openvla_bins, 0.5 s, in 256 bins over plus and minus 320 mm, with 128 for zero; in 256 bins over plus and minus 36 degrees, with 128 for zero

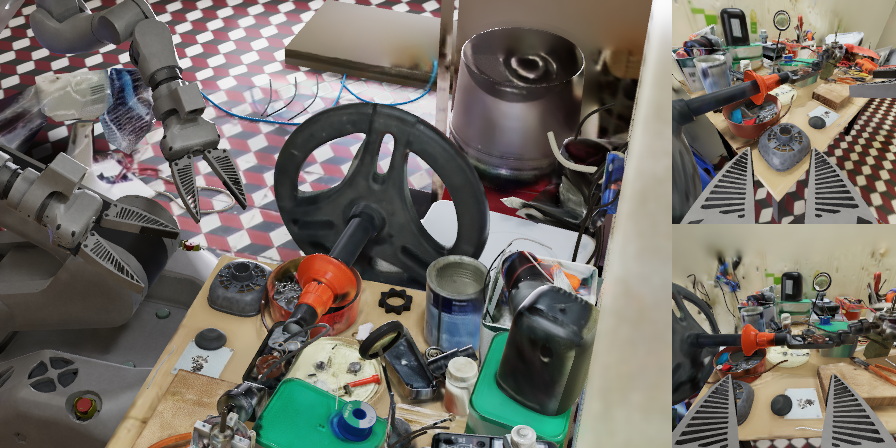R -278 54 1714, 88 47 4, -29 60 -74, 119. L -199 -28 1902, 40 88 -27, -88 27 -40, 76. Camera 1230, 0 -80 -60

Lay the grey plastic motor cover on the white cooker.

128 128 128 128 128 128 253 133 144 116 135 138 139 152
